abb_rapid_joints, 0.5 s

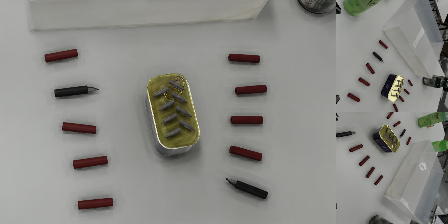R joints 4 -58 27 -112 -37 20 9, 381 -209 151, 55 53 -64, 69 -72 0, 105. L joints 12 58 -13 -107 32 17 -22, 390 262 151, 53 -56 -64, -72 -69 0, 105. Camera 179 175 856, 33 -19 -93, -8 -98 17
T_ROB_R: MoveAbsJ [4.2,-57.7,27.3,-111.7,-37.3,19.8,9.3], vmax, fine, tool0;
T_ROB_R: g_MoveTo 105.2;
T_ROB_L: MoveAbsJ [11.6,57.6,-13.2,-107.2,32.5,17.3,-21.9], vmax, fine, tool0;
T_ROB_L: g_MoveTo 105.2;

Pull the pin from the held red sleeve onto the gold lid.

T_ROB_R: MoveAbsJ [4.2,-58.0,27.2,-111.8,-37.4,19.9,9.4], vmax, fine, tool0;
T_ROB_L: MoveAbsJ [11.6,57.6,-13.1,-107.0,32.5,17.3,-21.9], vmax, fine, tool0;
T_ROB_L: g_MoveTo 105.1;
